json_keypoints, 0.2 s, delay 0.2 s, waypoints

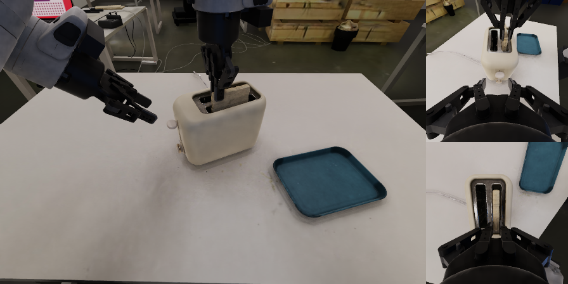R 407 11 201, -1 1 -100, -91 -41 0, 13. L 369 166 178, 27 -61 -74, -91 -41 0, 55. Camera 22 14 429, 70 2 -71, 2 -100 -1
{"right": {"points": [407.9, 10.5, 321.1, 422.2, 18.2, 201.0, 392.0, 4.5, 201.1]}, "left": {"points": [336.1, 239.5, 267.6, 334.7, 151.0, 178.4, 402.8, 181.5, 178.3]}}

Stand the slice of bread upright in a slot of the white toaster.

{"right": {"points": [408.1, 10.8, 314.7, 430.6, 22.0, 194.7, 384.8, 1.6, 194.7]}, "left": {"points": [336.0, 239.3, 268.6, 334.5, 150.9, 179.2, 402.9, 181.7, 179.1]}}
